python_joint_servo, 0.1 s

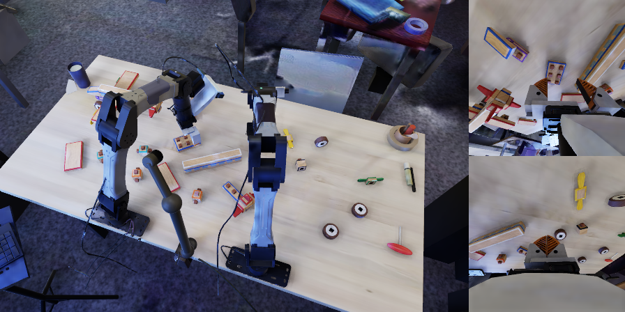R joints 17 121 108 -79 4 1, 381 -145 91, -2 -9 -100, 27 -96 8, 0. L joints -14 116 97 -71 1 26, 368 145 80, -1 -2 -100, -66 -75 2, 88. Camera -246 -248 1037, 51 17 -85, 32 -95 0
right.servo_j([0.299, 2.110, 1.883, -1.379, 0.068, 0.023])
right.gripper.move(0.000)
left.servo_j([-0.253, 2.022, 1.691, -1.247, 0.026, 0.456])
left.gripper.move(0.088)

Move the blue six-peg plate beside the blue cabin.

left.servo_j([-0.238, 2.043, 1.683, -1.189, -0.012, 0.543])
left.gripper.move(0.089)
